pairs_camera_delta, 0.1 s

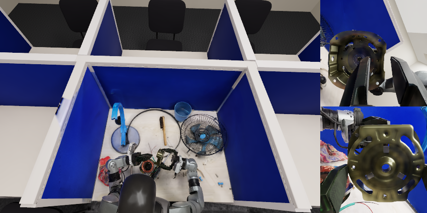R 5 276 858, -97 -25 -6, 25 -96 -8, 81. L -53 261 829, 94 -24 -23, -24 0 -97, 25. Camera 1059, 1 -49 -87

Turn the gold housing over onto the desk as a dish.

R: position x=+0 y=+0 z=+0 rotation rx=+0.1 ry=-0.1 rz=+0.1 grip=-41 | L: position x=+0 y=+0 z=-2 rotation rx=+0.3 ry=+0.5 rz=-0.1 grip=-1
